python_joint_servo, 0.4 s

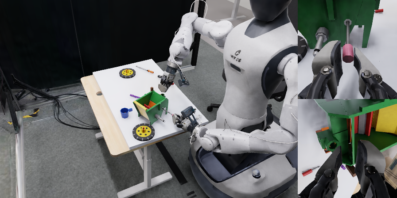R joints -37 -2 21 -136 -63 -42 46, 355 -255 153, 45 19 -87, 83 26 49, 18. L joints 66 -70 -15 -75 63 -11 28, 353 -114 74, 33 -94 1, -94 -33 1, 14. Camera 880 695 971, -32 -71 -63, -91 41 0
right.servo_j([-0.646, -0.043, 0.374, -2.375, -1.102, -0.741, 0.805])
right.gripper.move(0.018)
left.servo_j([1.156, -1.218, -0.269, -1.306, 1.106, -0.187, 0.482])
left.gripper.move(0.014)

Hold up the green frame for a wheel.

right.servo_j([-0.634, -0.086, 0.381, -2.371, -1.081, -0.772, 0.868])
right.gripper.move(0.017)
left.gripper.move(0.000)
